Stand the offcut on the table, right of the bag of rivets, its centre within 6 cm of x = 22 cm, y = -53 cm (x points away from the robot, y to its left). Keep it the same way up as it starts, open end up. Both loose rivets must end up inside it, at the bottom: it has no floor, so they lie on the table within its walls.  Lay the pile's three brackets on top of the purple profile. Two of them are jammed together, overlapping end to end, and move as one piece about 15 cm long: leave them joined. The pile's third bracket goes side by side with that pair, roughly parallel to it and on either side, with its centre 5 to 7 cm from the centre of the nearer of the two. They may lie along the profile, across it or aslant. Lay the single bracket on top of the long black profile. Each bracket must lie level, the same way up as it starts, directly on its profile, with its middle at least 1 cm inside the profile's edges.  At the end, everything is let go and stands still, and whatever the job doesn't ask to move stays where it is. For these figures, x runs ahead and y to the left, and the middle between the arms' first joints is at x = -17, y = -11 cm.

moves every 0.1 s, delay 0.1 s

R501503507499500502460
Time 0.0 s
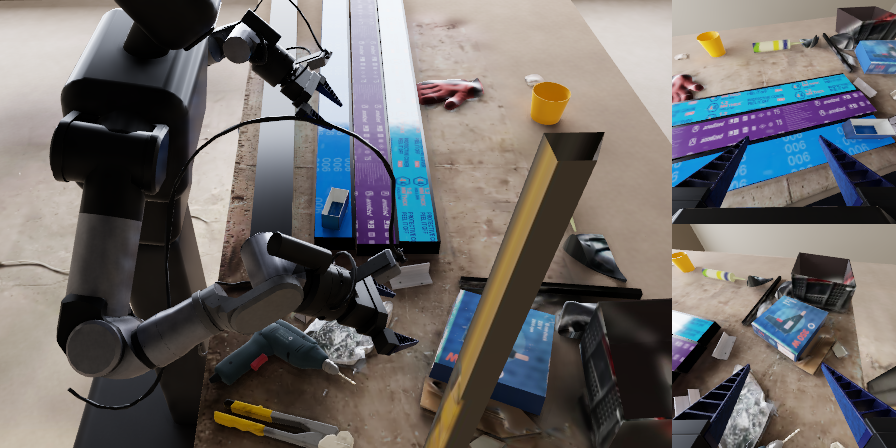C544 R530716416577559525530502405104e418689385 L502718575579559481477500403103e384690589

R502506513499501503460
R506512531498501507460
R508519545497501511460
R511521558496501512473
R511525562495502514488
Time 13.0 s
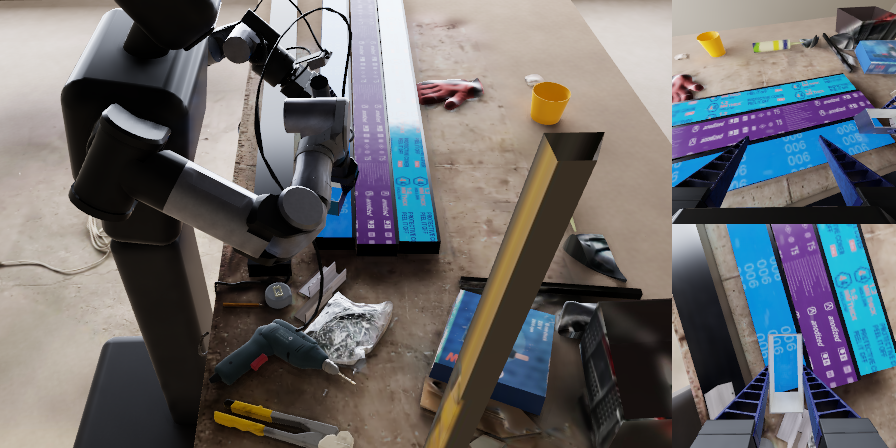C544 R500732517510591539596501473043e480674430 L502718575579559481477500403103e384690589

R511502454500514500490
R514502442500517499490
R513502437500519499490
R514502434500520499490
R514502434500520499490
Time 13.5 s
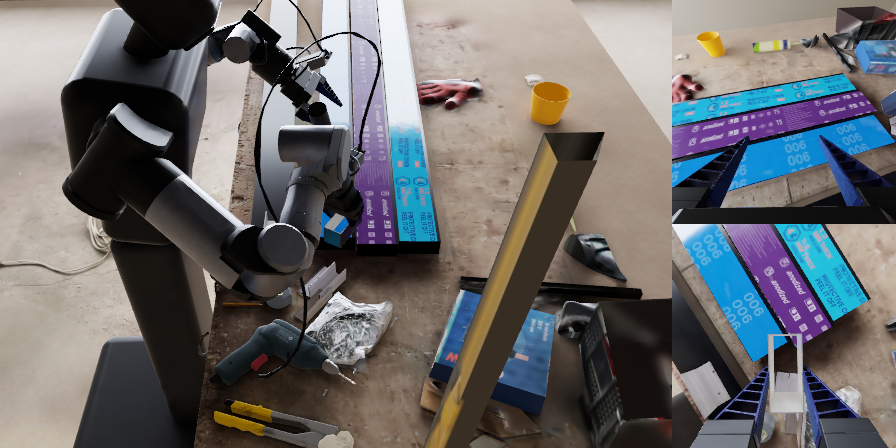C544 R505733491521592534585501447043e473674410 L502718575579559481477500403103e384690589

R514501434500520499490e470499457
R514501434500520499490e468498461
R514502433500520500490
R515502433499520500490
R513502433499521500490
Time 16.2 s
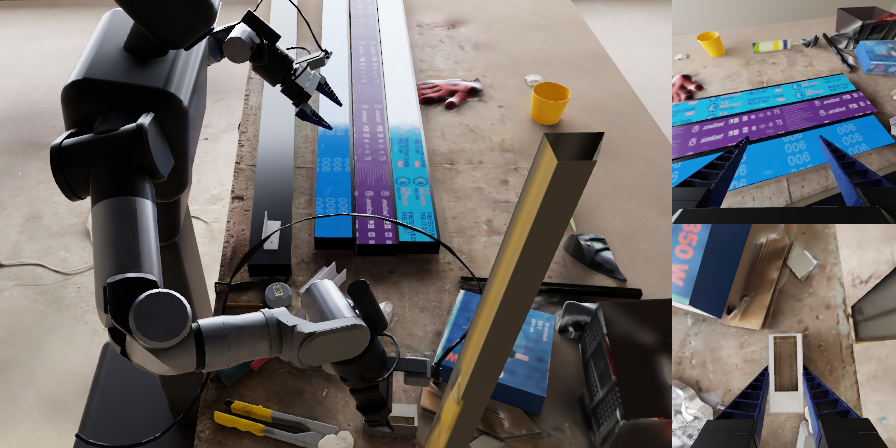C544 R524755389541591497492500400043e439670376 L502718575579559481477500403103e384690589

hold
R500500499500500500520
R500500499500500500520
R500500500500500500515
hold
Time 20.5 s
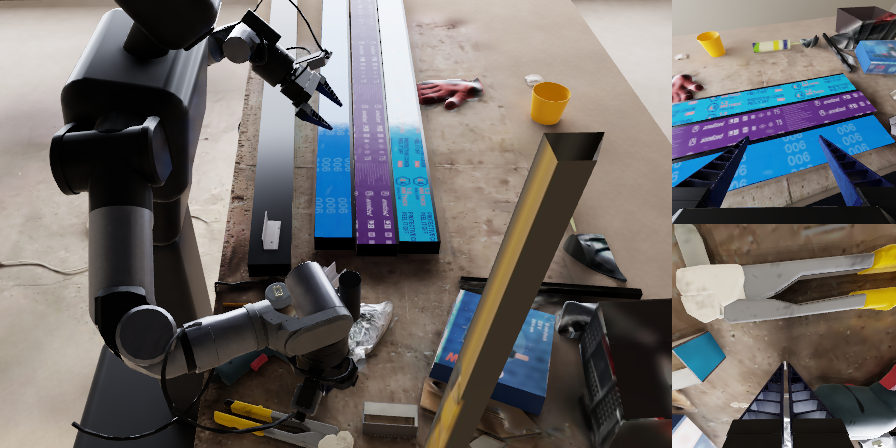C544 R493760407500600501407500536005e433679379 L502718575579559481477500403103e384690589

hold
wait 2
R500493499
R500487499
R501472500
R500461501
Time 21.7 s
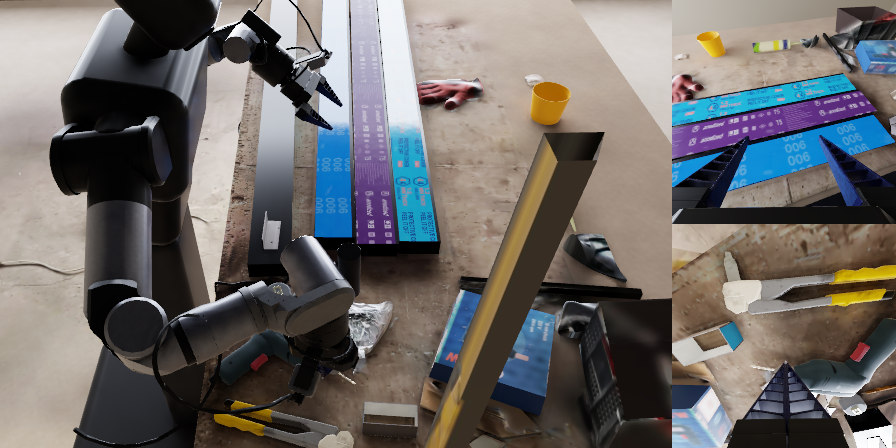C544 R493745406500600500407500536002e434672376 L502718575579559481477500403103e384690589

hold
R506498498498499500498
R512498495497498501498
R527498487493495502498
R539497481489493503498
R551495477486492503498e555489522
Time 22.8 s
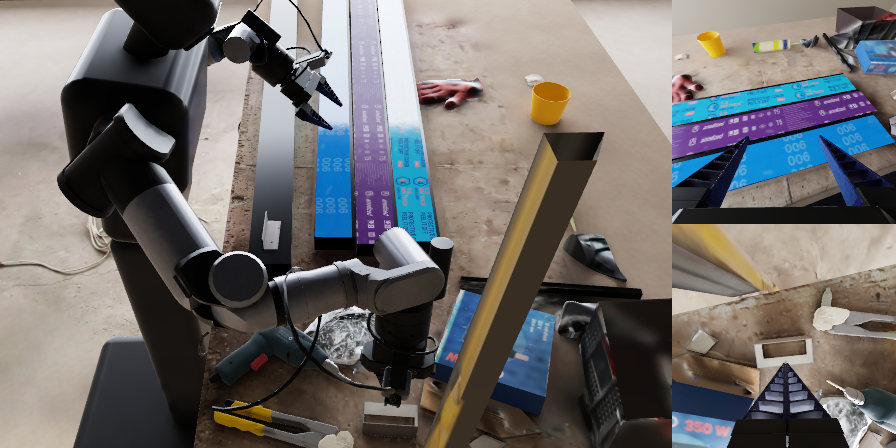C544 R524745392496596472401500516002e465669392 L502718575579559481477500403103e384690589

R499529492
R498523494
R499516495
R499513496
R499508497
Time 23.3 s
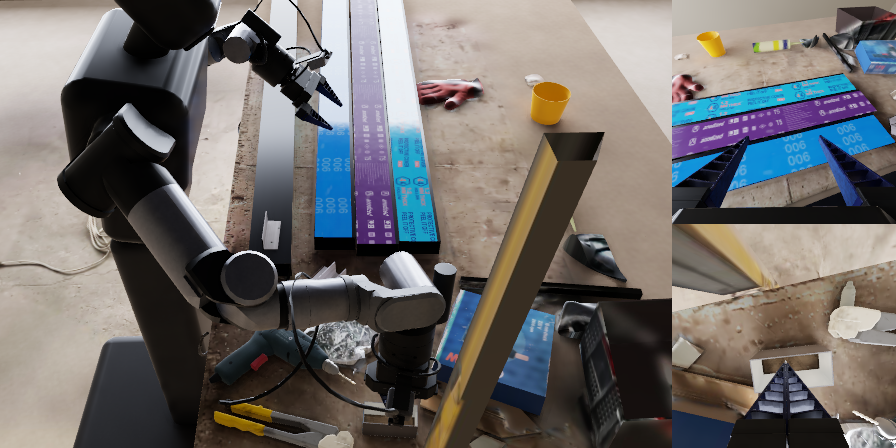C544 R525756390495596471401500517002e466672396 L502718575579559481477500403103e384690589

R499503497
R500501498
R500500498
hold
hold
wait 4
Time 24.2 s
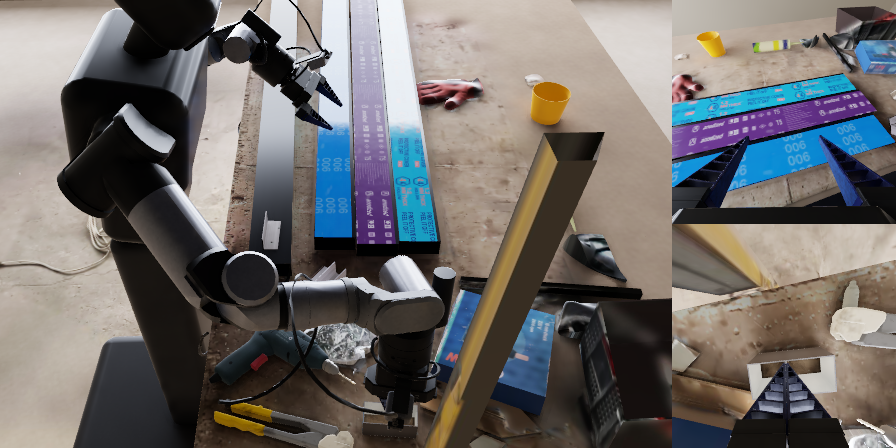C544 R524758389495595470401500517002e466673397 L502718575579559481477500403103e384690589

hold
R500501500500499500516
R500500500500499500516
R500500500500500500512
hold
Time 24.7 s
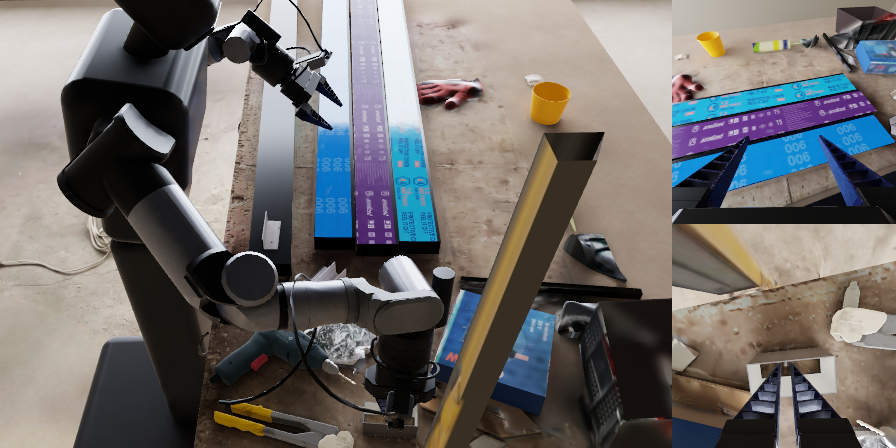C544 R524758389496595470401500516016e466673397 L502718575579559481477500403103e384690589

hold
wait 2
R501492501
R501484502
R501466509
R499452516
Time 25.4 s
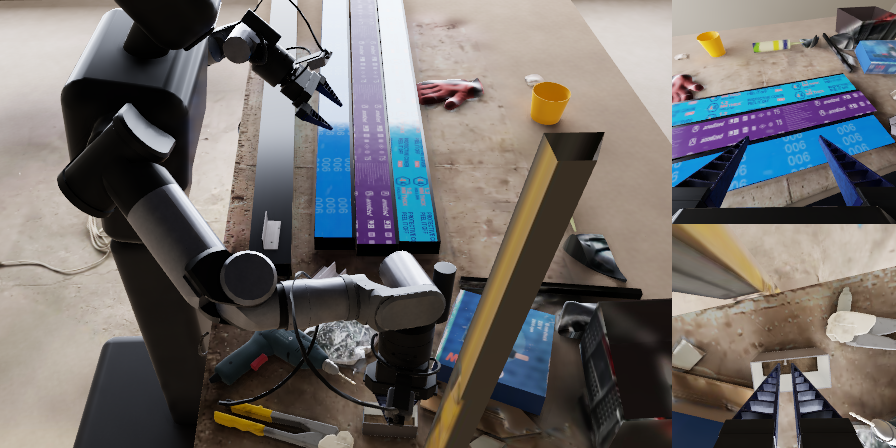C544 R524753389495595469401500517017e465672395 L502718575579559481477500403103e384690589

R487467537510504497500
R471490554518508495500
R462504554519507496500
R467505550517507496500e469503478
R476504536512505497500e479498484
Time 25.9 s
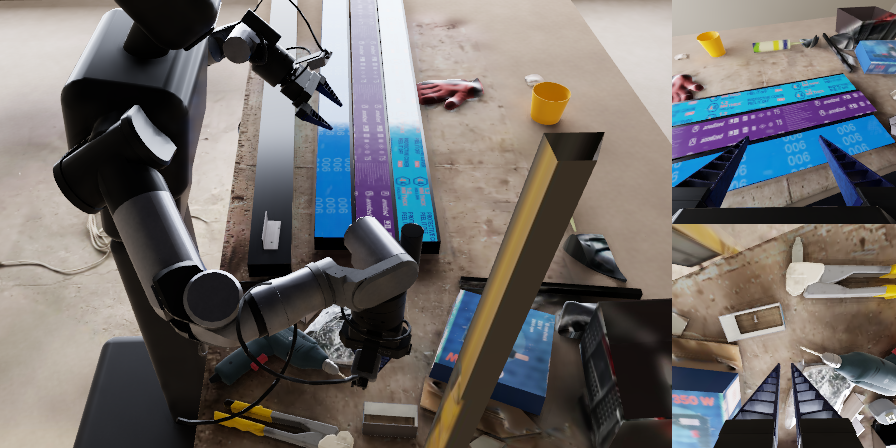C544 R513744410498600491404501528017e456671386 L502718575579559481477500403103e384690589

R483502522507502498500
R492501512503501500500
R497500505
R500499503
hold
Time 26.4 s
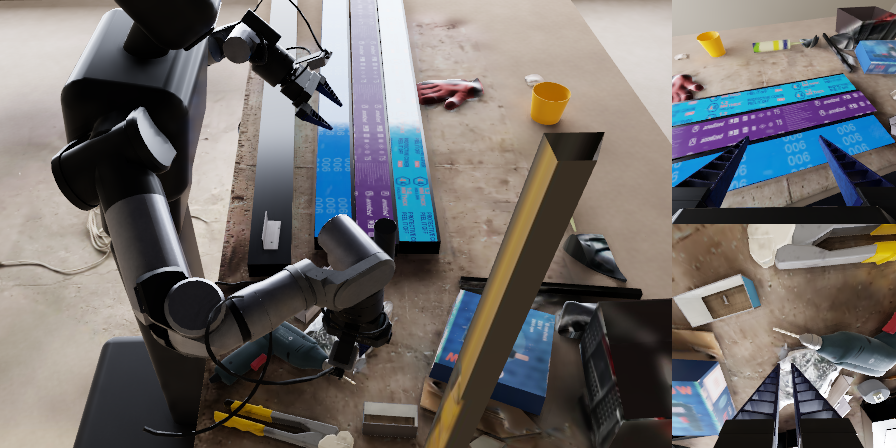C544 R508744417500600499405501532017e451671382 L502718575579559481477500403103e384690589

hold
R499500502
R499500502
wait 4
R499506500501502499500
R498512500501504499500
R498524499500503500500
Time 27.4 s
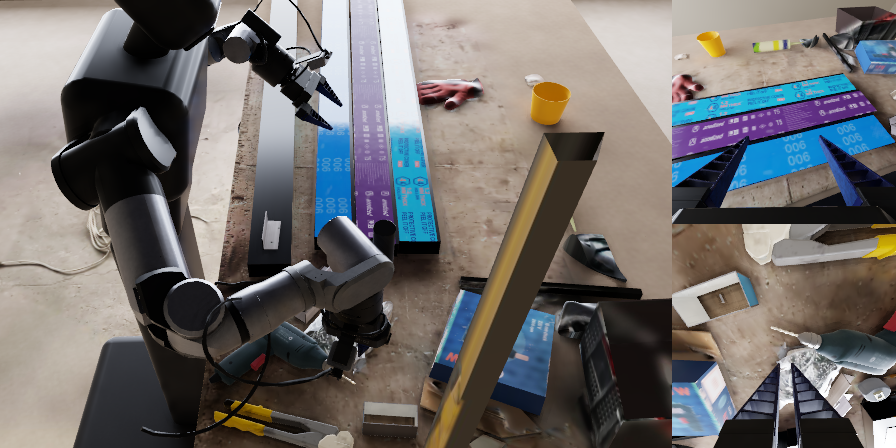C544 R507746418501600501406500534017e450671382 L502718575579559481477500403103e384690589

R501533499
R499530498
R499522497
R501514497
R500510497
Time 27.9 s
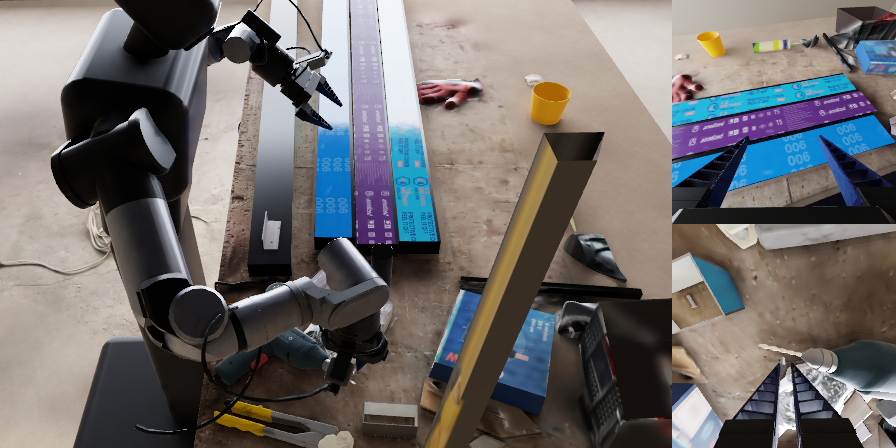C544 R507758419500600501407500536017e449677384 L502718575579559481477500403103e384690589

R501505497499500500482
R500503498499500500482
R500501498499500499493
R500501498
R500501498
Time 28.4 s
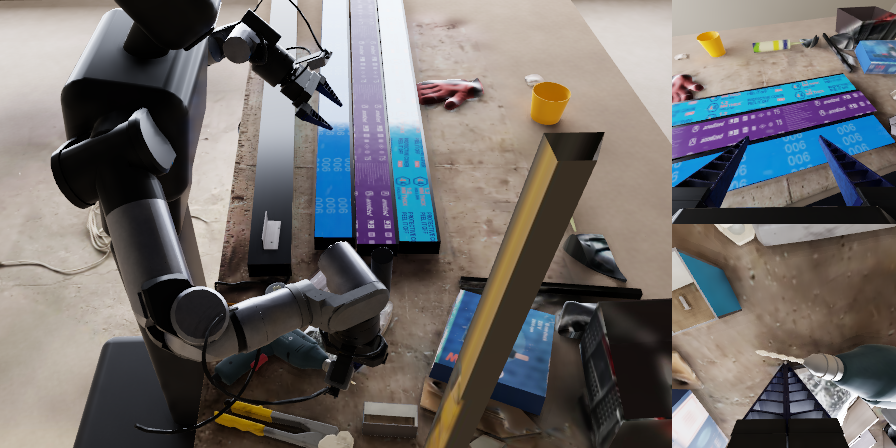C544 R507760419501600501407500536002e449677385 L502718575579559481477500403103e384690589

R500501498
R500494498
R500487498
R501472499
R502461500
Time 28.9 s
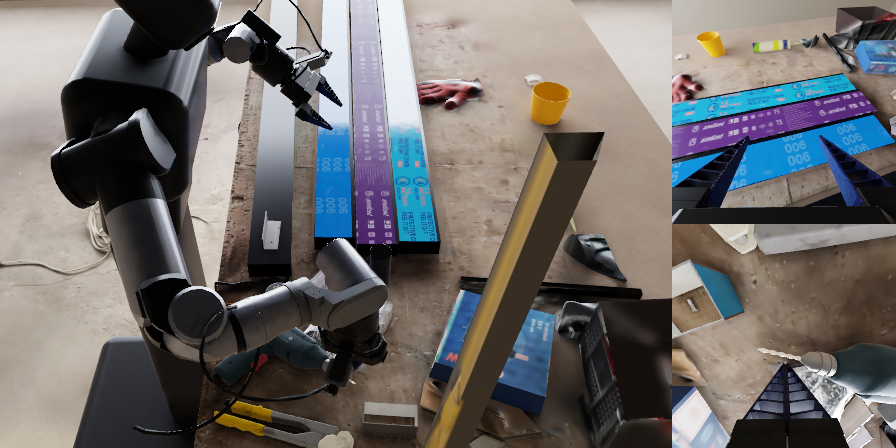C544 R507756418500600500407500536002e449676384 L502718575579559481477500403103e384690589

R504466500
R503477500
R501489501
R501495500
hold
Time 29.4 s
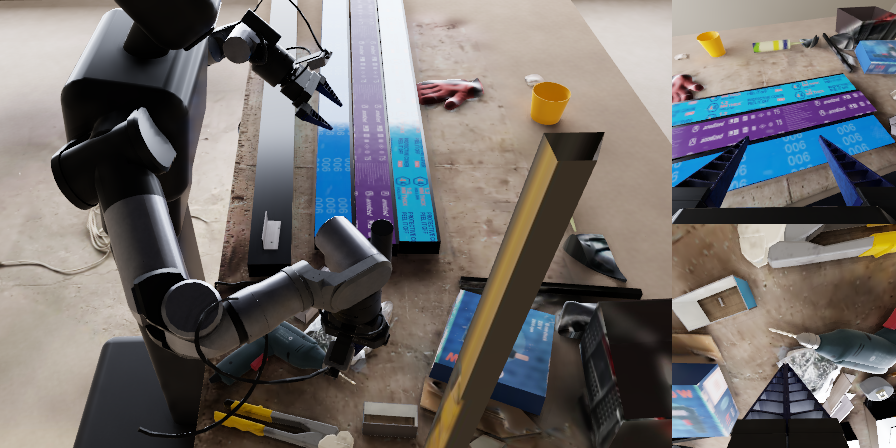C544 R507745418501600500407501536002e450671382 L502718575579559481477500403103e384690589

hold
hold
R504498493498498501498
R507498486497497502498
R517497469492493503498
R523496456488490504498
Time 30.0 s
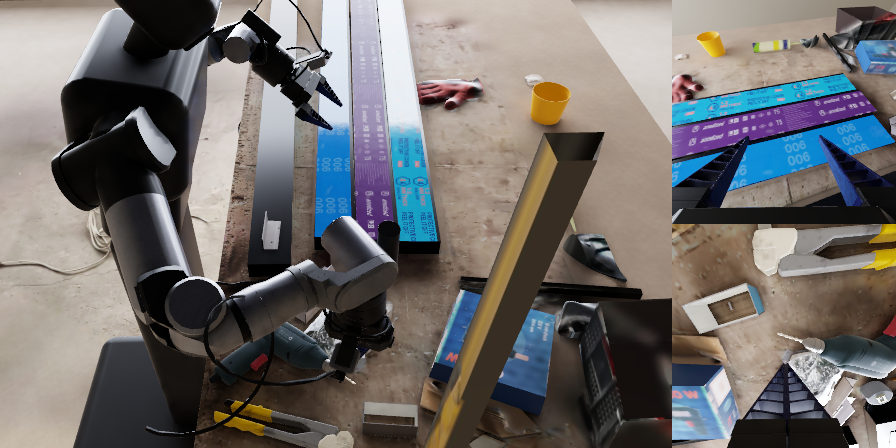C544 R509744413499600496405500532002e452670383 L502718575579559481477500403103e384690589

R528497448486490503498
R527500447486489503498
R517515463491494501498
R508529480496499500498
R500532491
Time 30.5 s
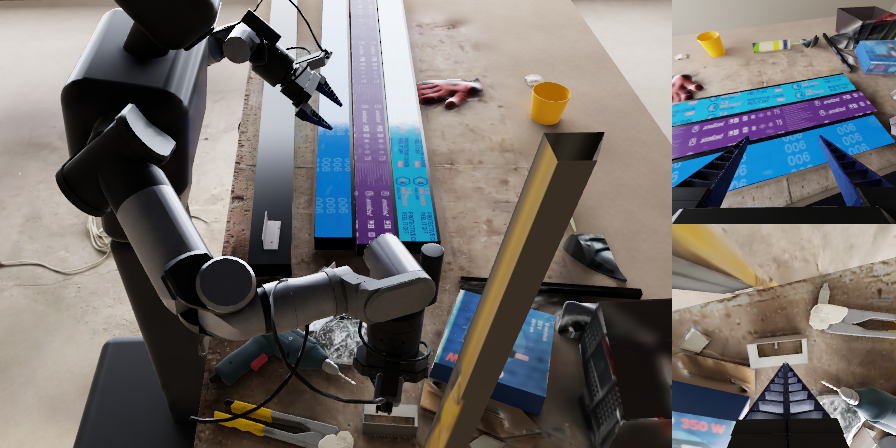C544 R520747392497597478401501516002e461667388 L502718575579559481477500403103e384690589

R499527494
R499520495
R499516495
R500508497
R500503498
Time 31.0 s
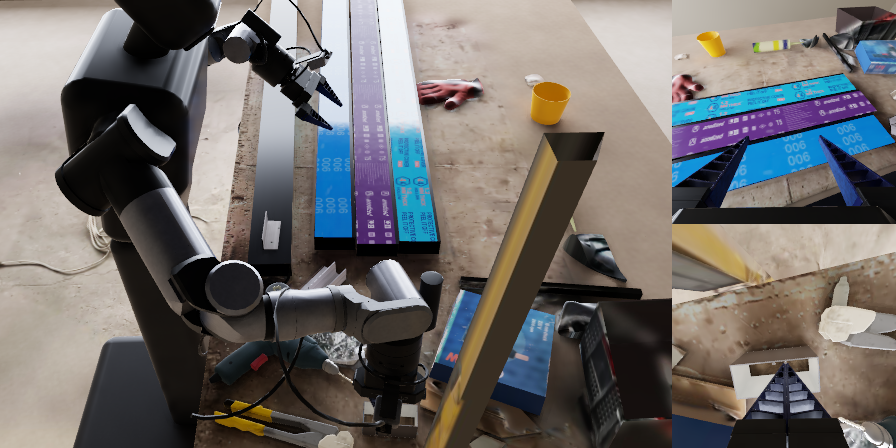C544 R520758390496597477401500516002e462672391 L502718575579559481477500403103e384690589

R500500498
hold
hold
R501500498
R501500498
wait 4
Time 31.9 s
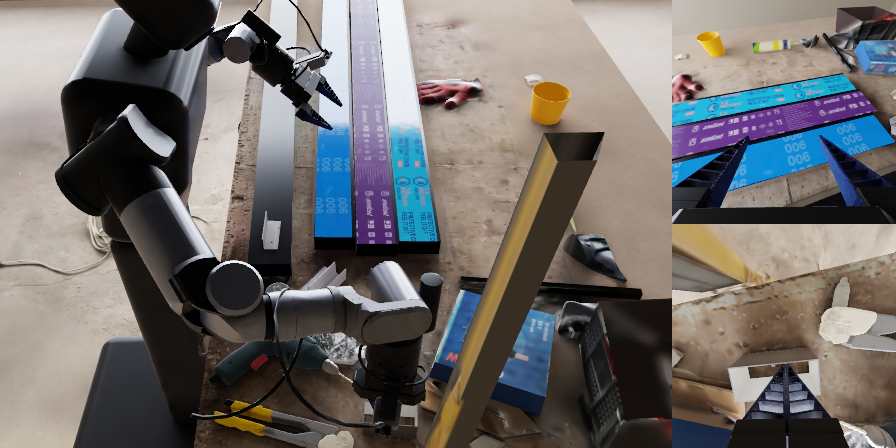C544 R520759390496597477401500516002e462672391 L502718575579559481477500403103e384690589

hold
R500500500500500500514
R500500500500500500511
R500500500500500500508
hold
hold
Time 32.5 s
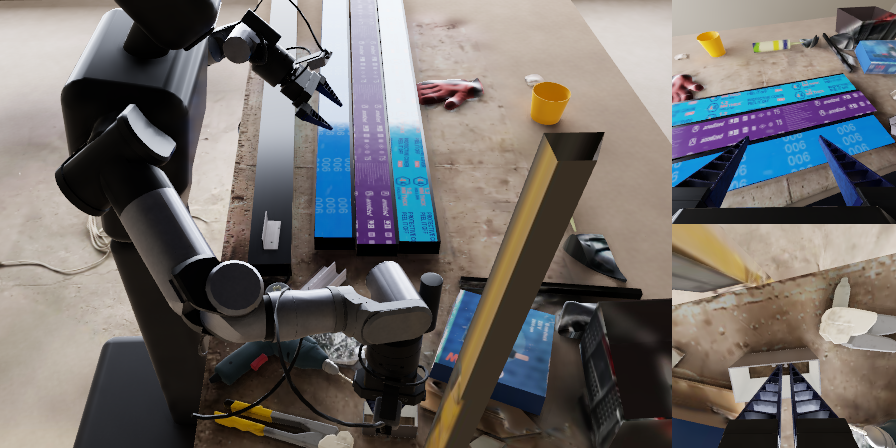C544 R520759390496597477401500516012e462672391 L502718575579559481477500403103e384690589

hold
R500492501
R500484502
R501466506
R501454510
R498461521500485499500
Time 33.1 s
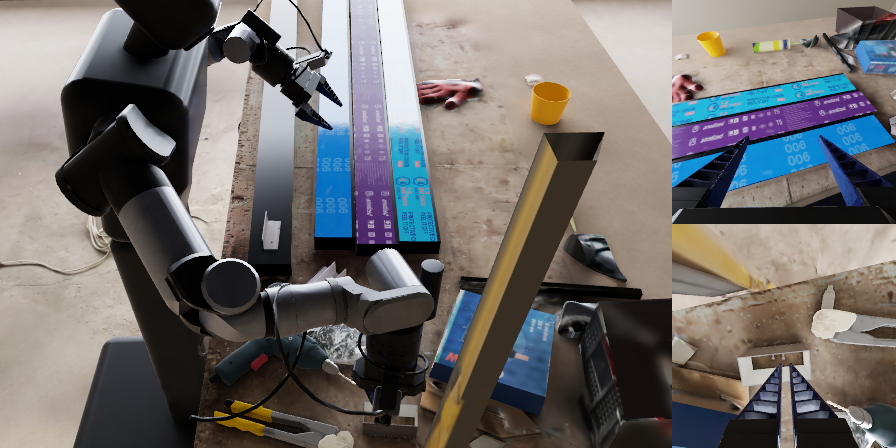C544 R519749391496597476401500517012e461669389 L502718575579559481477500403103e384690589

R492475532499471499500
R484487541498463500500
R482491542497461500500
R483494542496460499500
R484494541496460498500e498490494
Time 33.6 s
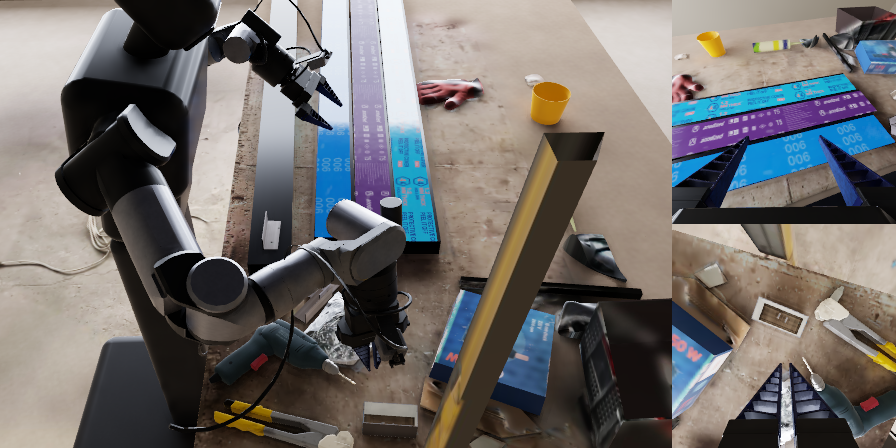C544 R514739408512596474408501462012e458664384 L502718575579559481477500403103e384690589

R484496542497459498509e499490495
R484497542497459498509
R484500543498460497506
R484501544499460497500
R483503545499461497500
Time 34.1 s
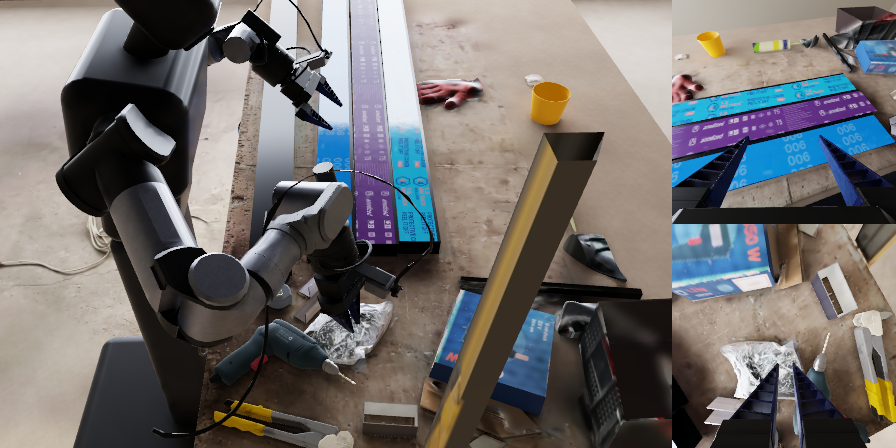C544 R507737429532594486458501409021e458662383 L502718575579559481477500403103e384690589

R484505546499461497500
R484506547500460497500
R484507545501460497500
R484507544502461497500
R484507544502461497500e500509504
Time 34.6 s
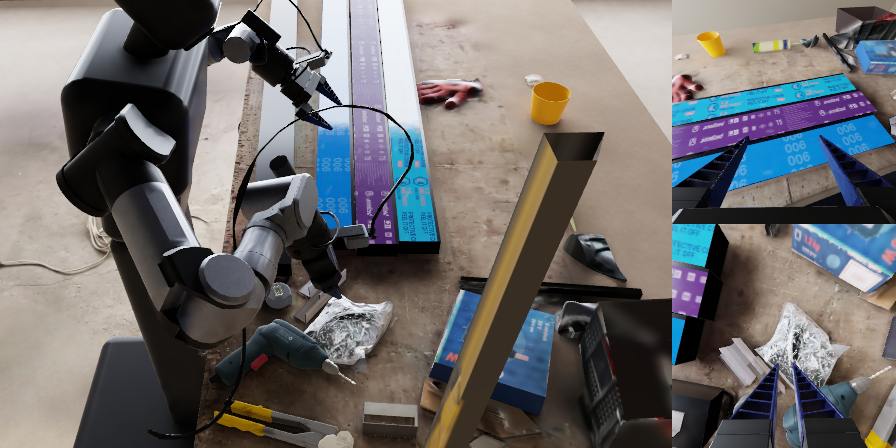C544 R501740452539591513530500405021e458664384 L502718575579559481477500403103e384690589

R484507544502461497500e502510506
R484507543502462498500
R488506531502472499500
R492504521502482500500
R495503509500492501500
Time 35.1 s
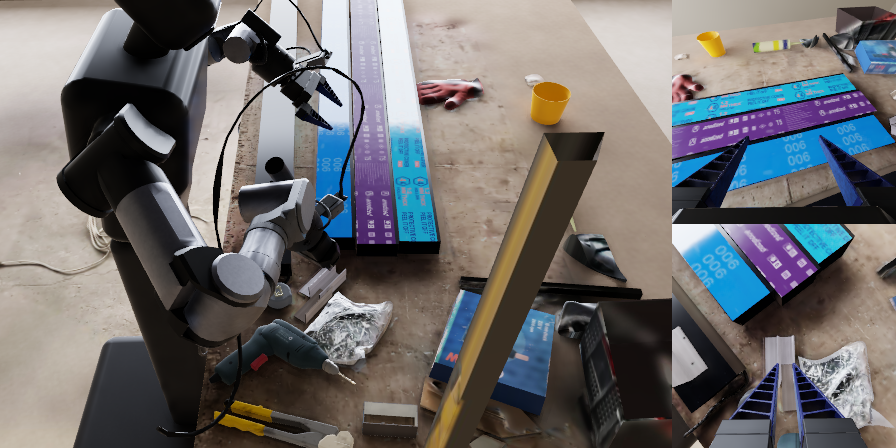C544 R495743472528588538581500441021e460667387 L502718575579559481477500403103e384690589

R498501503
R498501500
R498501500
R498501500
R498501500
R498500500
R498500500
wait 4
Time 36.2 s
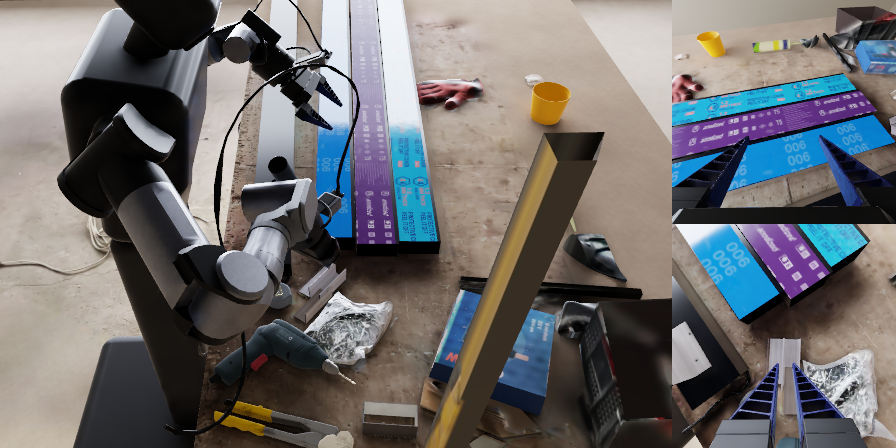C544 R494744473526589539583500444021e461667388 L502718575579559481477500403103e384690589

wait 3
R499505499501502500500
R498509499501505500500
R498517499500505500500
R498522499499503500500
R500521498
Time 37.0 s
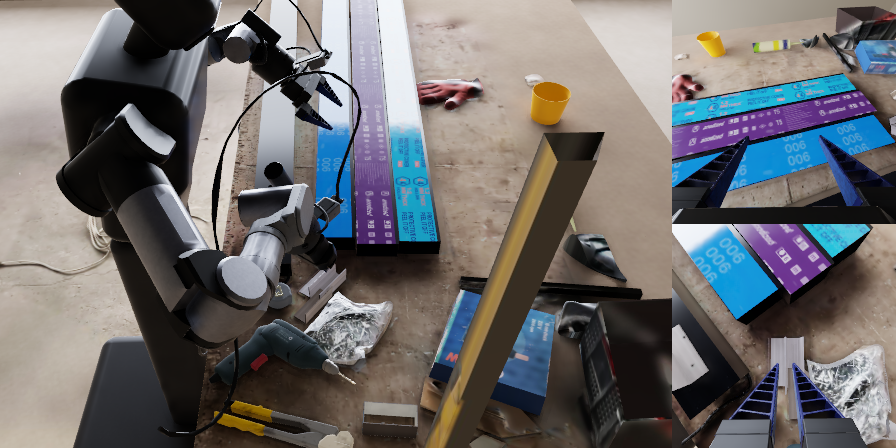C544 R493748474527588538580501440021e460670388 L502718575579559481477500403103e384690589

R501517499
R502513499
R501511498
R501506498500500499478
R501503499500500499478
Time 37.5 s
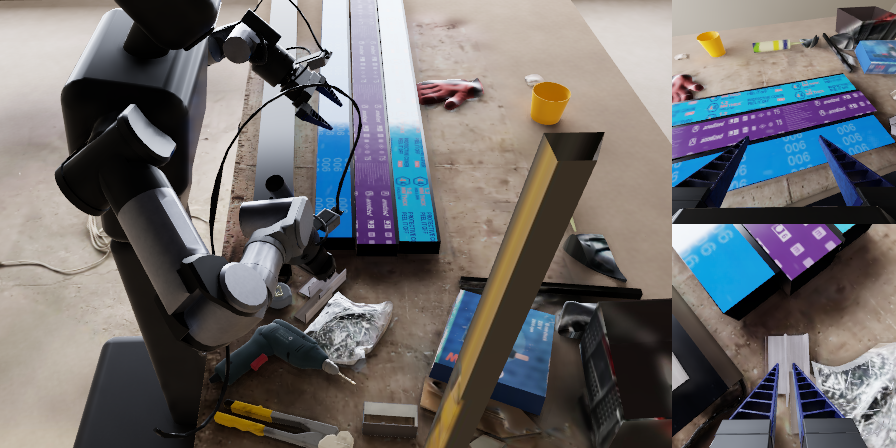C544 R493755474527589537579501439015e459674390 L502718575579559481477500403103e384690589

R502501499500500499490
R502501498
R502501498
R502501498
R502495498
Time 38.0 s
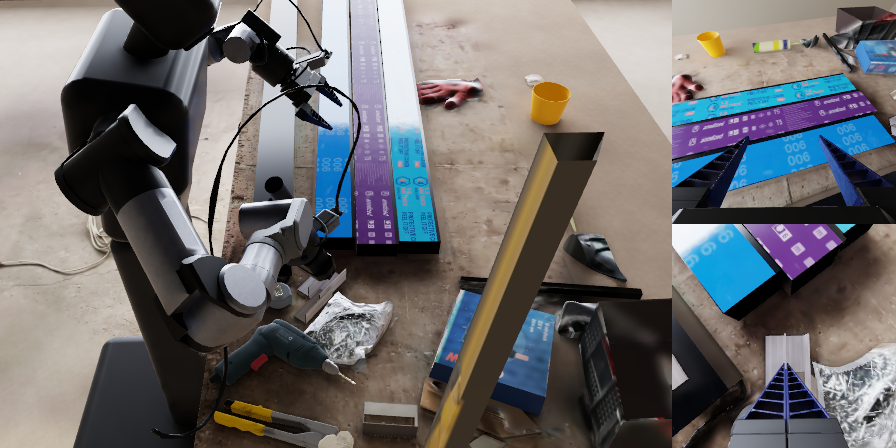C544 R493755474527588538579502439002e458674389 L502718575579559481477500403103e384690589

R502488498
R501472500
R501462501
R502467501
R502478501e501494498
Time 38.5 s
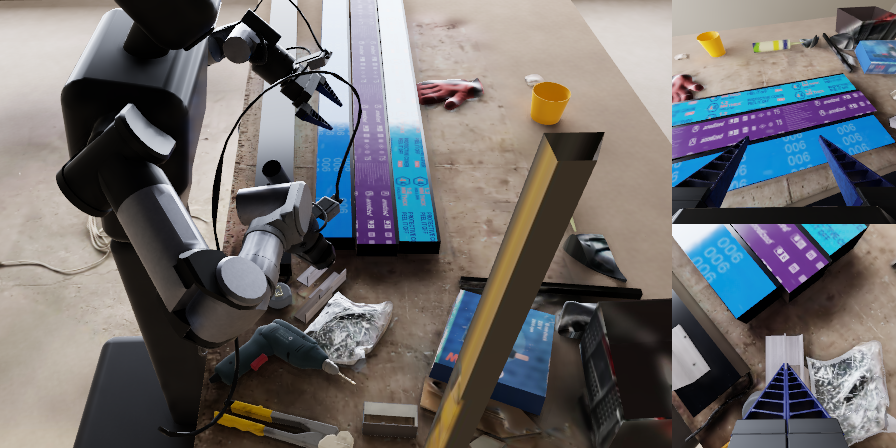C544 R493745473528589537579501439002e460669388 L502718575579559481477500403103e384690589

R500490500e499500499
R500496501
hold
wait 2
R503497506
R506496511
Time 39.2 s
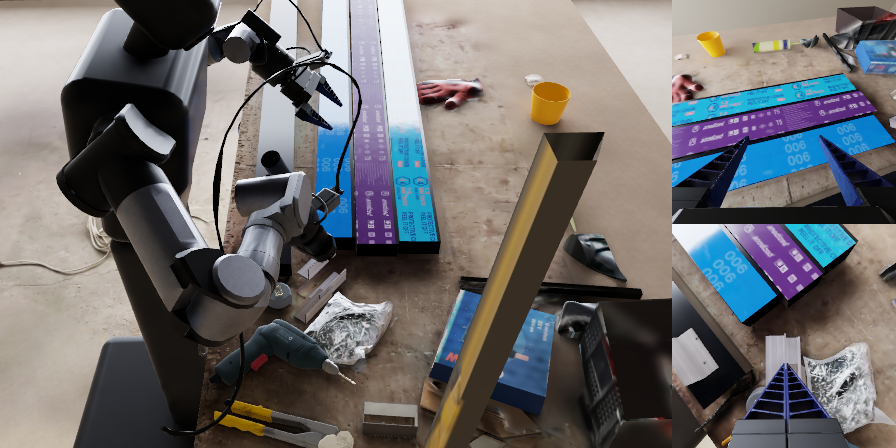C544 R493740473528588537579501439002e461668389 L502718575579559481477500403103e384690589

R514492524
R520489534500499500499
R527489547
R531492552
R531495555500499500499
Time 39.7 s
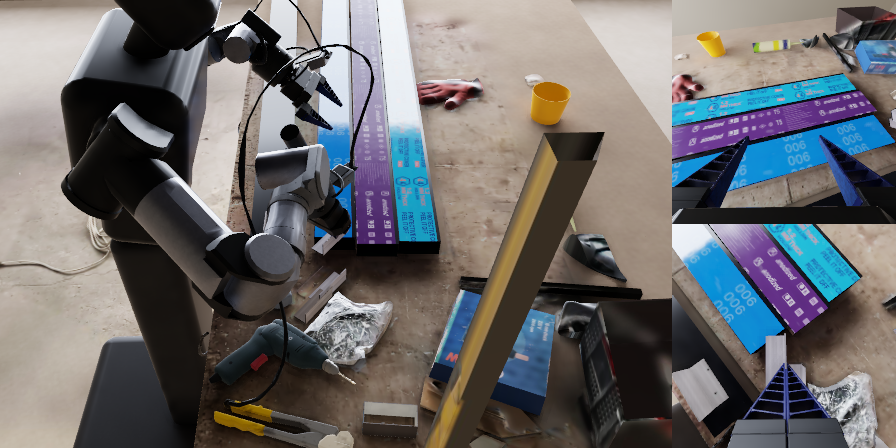C544 R502736490527588538580501440002e472671404 L502718575579559481477500403103e384690589

R531497553
R532499553e515504558
R532499553499499500499e510502560
R528508544
R523518535
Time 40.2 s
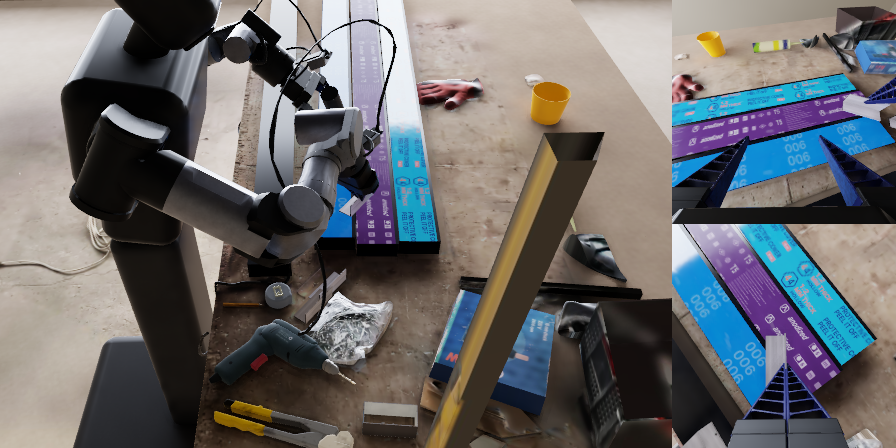C544 R517735518526588539582501443002e481673431 L502718575579559481477500403103e384690589

R512524516
R506522502
R503517497
R501512499
R502506499
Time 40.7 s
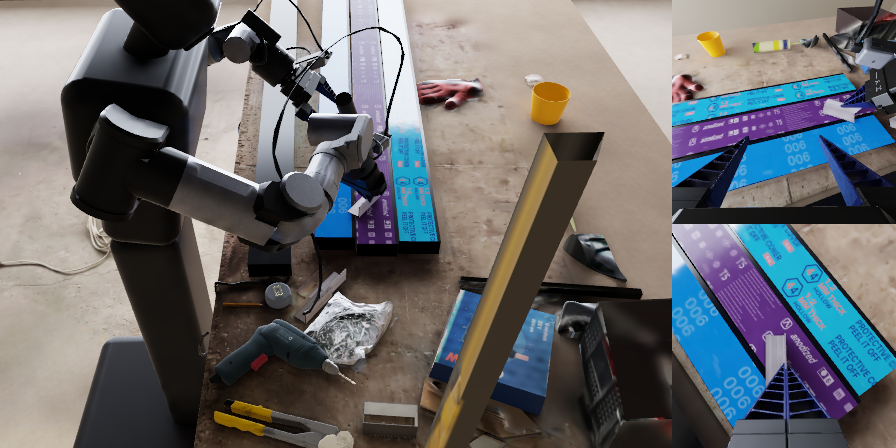C544 R521744525526589538581501442002e480675441 L502718575579559481477500403103e384690589

R502503499
R502502499
R501502498
R501502498
R501502498
R501502498
R501502498
R501501498
R501501498
R501501499
R501501498
R501501498
R501501499500500500521
R501501498500500500521
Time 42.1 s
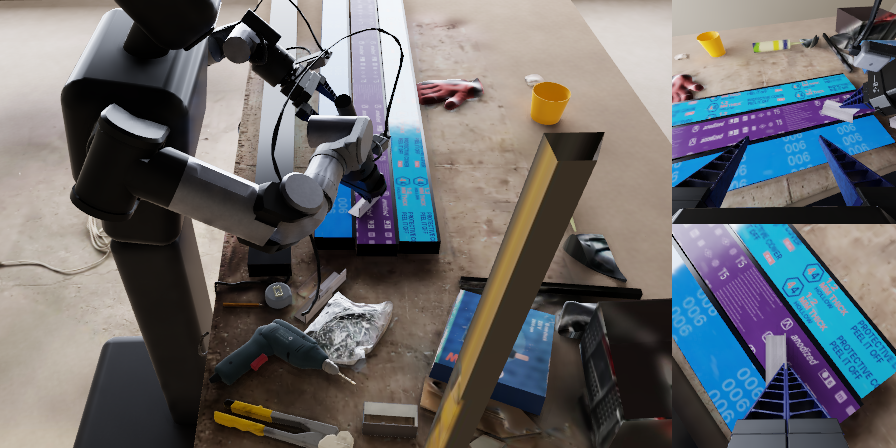C544 R521745525526589539582501442004e479675441 L502718575579559481477500403103e384690589

R502501499500500500515
hold
hold
hold
hold
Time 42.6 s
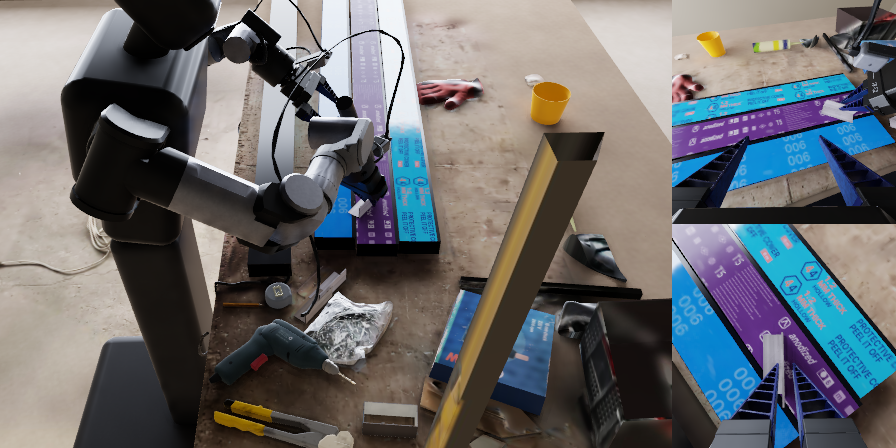C544 R521746524526589538582501442021e480675441 L502718575579559481477500403103e384690589

R499492501
R499486500
R499470496
R497459492
R489473472
R479494452
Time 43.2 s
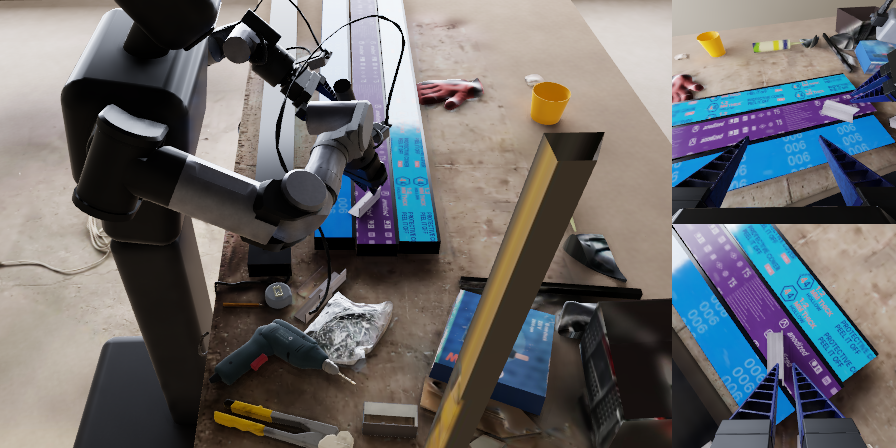C544 R520734521526589538582501442021e481672436 L502718575579559481477500403103e384690589

R474509440
R473510444500500499500
R474512444
R473512444
R474512443
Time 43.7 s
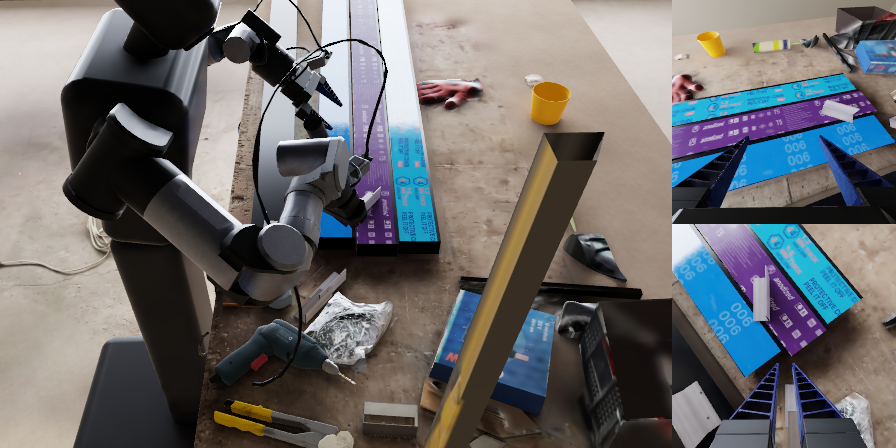C544 R507738492527589538581501442021e472673407 L502718575579559481477500403103e384690589

R475511442500501500500e459496447
R477510448e459493455
R480509454
R487506469
R492504480
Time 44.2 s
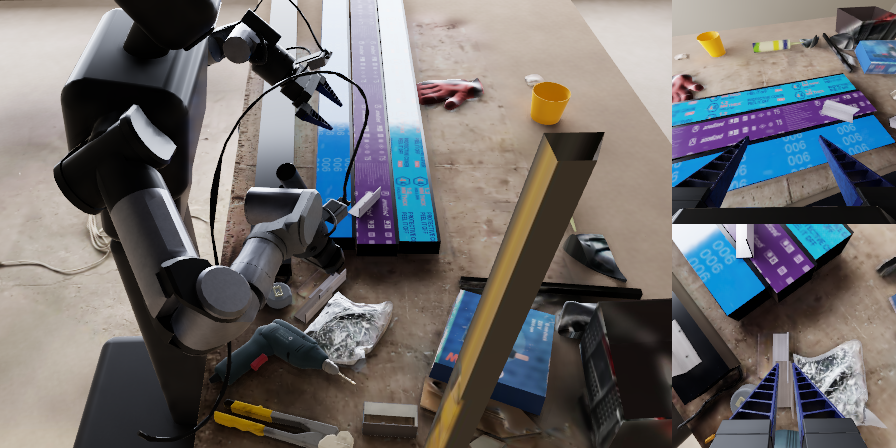C544 R496744466526589538581501441021e455669384 L502718575579559481477500403103e384690589

R497500492
R500500497
hold
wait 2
R502504500
R502508500
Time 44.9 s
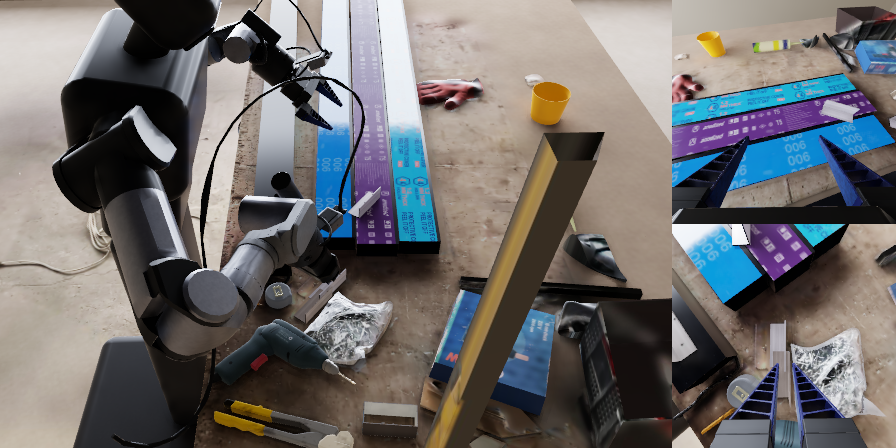C544 R495744463527589538581501441021e451668381 L502718575579559481477500403103e384690589

R501516499
R501522499
R499521498
R499517498
R500513499
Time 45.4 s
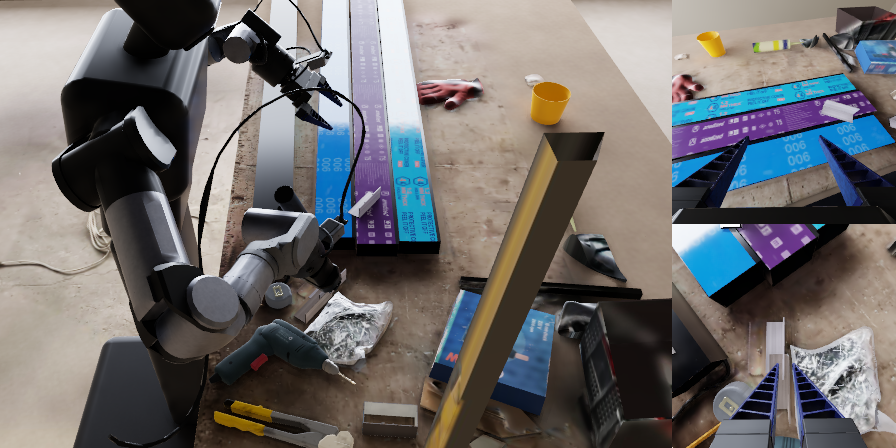C544 R495752463527588538581501441021e450672382 L502718575579559481477500403103e384690589

R499511499
R499506499500499500478
R499503499500499500478
R500501499500500500490
R500501499500500500491
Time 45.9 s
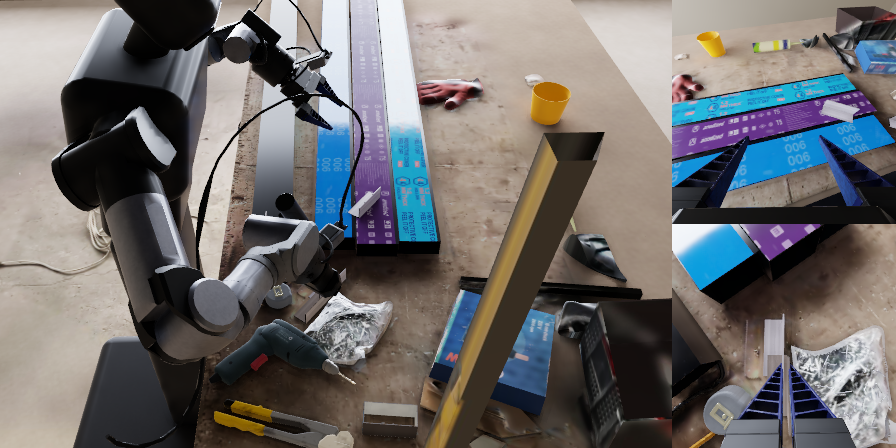C544 R495755463527588539581501442009e450673383 L502718575579559481477500403103e384690589

R499501498500500500491
R499495498
R499488498
R500473500
R501462501
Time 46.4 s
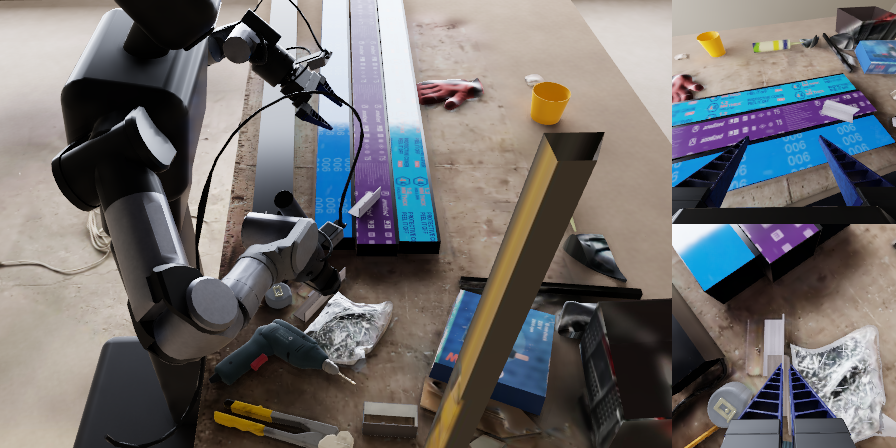C544 R495752463527588538581501442009e450671382 L502718575579559481477500403103e384690589

R502467501
R501477501
R499490500e500499500
R500496501e499503501
R498500501
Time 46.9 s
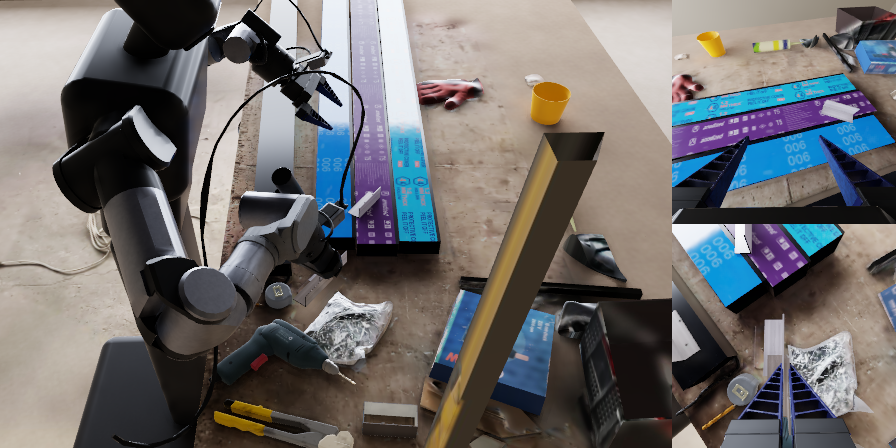C544 R496741463527588538581500442009e452666380 L502718575579559481477500403103e384690589

hold
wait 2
R502496505
R506493509
R517486522
R524482531
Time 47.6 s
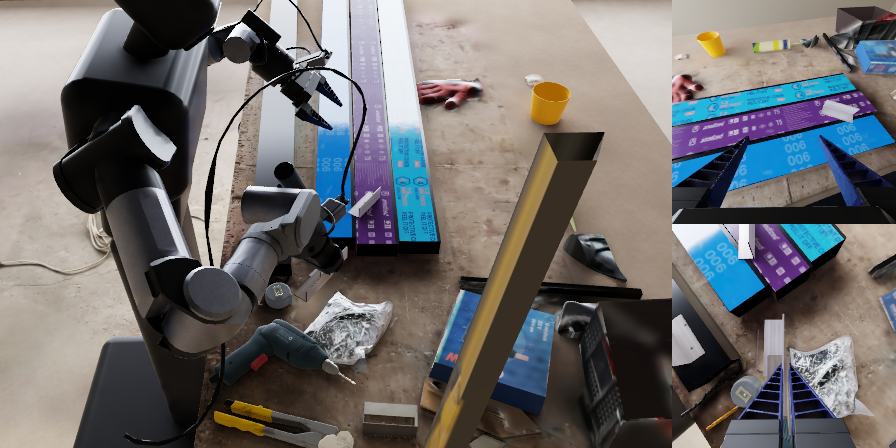C544 R497739466527588538581501442009e455667384 L502718575579559481477500403103e384690589

R533484544500499500491
R538490549
R539496552
R539500550500499500491
R539501550
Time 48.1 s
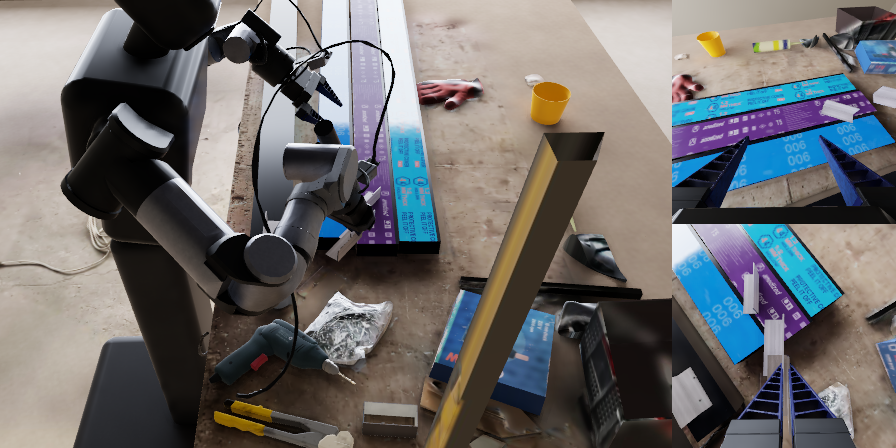C544 R514734489526588539582501443009e472672405 L502718575579559481477500403103e384690589

R539501550
R533511542499500500491e512504553
R528521533e505507546
R517525515
R508522502
